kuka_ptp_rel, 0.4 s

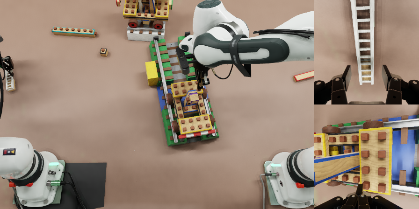R joints 12 11 33 -121 6 114 -57, 312 -150 171, -34 -6 -94, 93 16 -34, 0. L joints 4 23 23 -124 -6 129 14, 425 757 49, -28 -8 -96, 29 -96 -1, 55. Camera -93 19 1035, 35 1 -94, 0 -100 -1

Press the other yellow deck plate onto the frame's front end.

R: PTP_REL {A1 -0.11, A2 0.00, A3 0.08, A4 0.00, A5 0.17, A6 0.00, A7 -0.08}
L: PTP_REL {A1 0.93, A2 -0.12, A3 -0.89, A4 0.02, A5 0.47, A6 -0.01, A7 -0.24}
L: GRIP(55.3)
